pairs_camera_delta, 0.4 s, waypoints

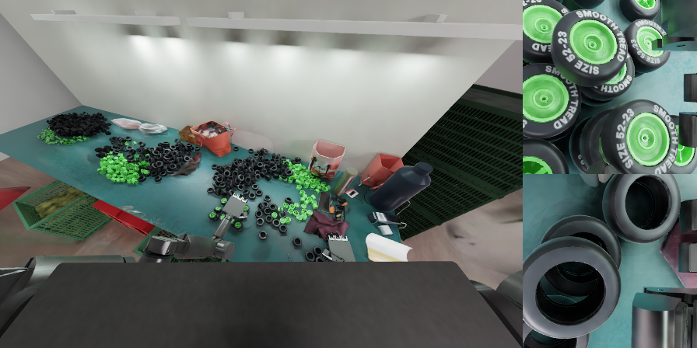R 368 417 790, -1 65 76, -64 57 -51, 55, tips -58 -60 141, -73 -122 139, -49 -141 138, -6 -90 64. L -126 227 895, 0 66 75, -9 -75 66, 53, tips -58 79 131, -65 138 125, -45 167 129, -11 105 32. Base. Camera 888, 0 -66 -75

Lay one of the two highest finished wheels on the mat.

R: position x=+1 y=+2 z=+0 rotation rx=-0.1 ry=+0.1 rz=-0.1 grip=-20 thumb thumb_x=-1 thumb_y=-5 thumb_z=-3 index index_x=+3 index_y=+6 index_z=-3 middle middle_x=+9 middle_y=+19 middle_z=-10 ring ring_x=+0 ring_y=+0 ring_z=+0 | L: position x=+0 y=+0 z=+0 rotation rx=-0.1 ry=+0.1 rz=+0.0 grip=-19 thumb thumb_x=+2 thumb_y=+6 thumb_z=-6 index index_x=+2 index_y=-5 index_z=-2 middle middle_x=+10 middle_y=-24 middle_z=-6 ring ring_x=+0 ring_y=+0 ring_z=+0 | base forward=+0 left=+0 turn_left=+0.0
